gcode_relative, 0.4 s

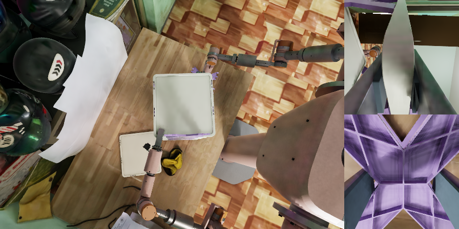R 411 -315 57, 1 0 -100, 18 -98 0, 54. L 473 132 517, 20 -98 0, 0 0 100, 15. Camera 406 157 1360, 7 -13 -99, -90 -43 -1

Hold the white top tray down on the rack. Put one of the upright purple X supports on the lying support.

T1 G91 G1 X1.8 Y2.8 Z-30.4 A0.0 B0.0 C0.0 S13.7
T2 G91 G1 X0.0 Y0.0 Z0.0 A0.0 B0.0 C0.0 S0.0
